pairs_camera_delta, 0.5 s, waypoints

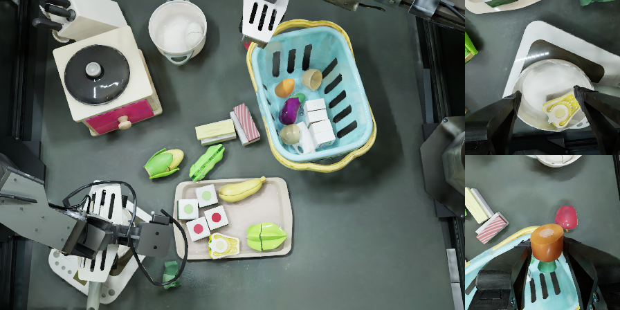R 34 -220 777, -23 16 96, 26 -94 22, 30. L -206 129 796, 3 16 99, -11 98 -15, 59. Camera 891, -1 -23 -97

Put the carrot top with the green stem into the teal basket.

R: position x=+73 y=+75 z=+35 rotation rx=-2.5 ry=+9.5 rz=-2.7 grip=-30 | L: position x=+0 y=+0 z=+0
